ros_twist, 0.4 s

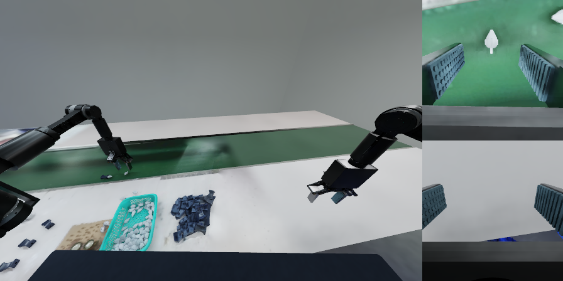R 377 -441 92, 2 1 -100, -4 -100 -1, 84. L 605 532 41, 0 0 -100, 1 100 0, 58. Base. Camera 100 1 560, 84 1 -54, 1 -100 -1

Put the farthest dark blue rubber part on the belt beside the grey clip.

right_twist: {linear: {x: 0.000, y: 0.000, z: 0.000}, angular: {x: 0.00, y: 0.00, z: 0.00}}
right_gripper: {position: 0.084}
left_twist: {linear: {x: 0.000, y: 0.001, z: 0.015}, angular: {x: 0.00, y: 0.00, z: 0.01}}
left_gripper: {position: 0.059}
cmd_vel: {linear: {x: 0.000, y: 0.000}, angular: {z: 0.000}}
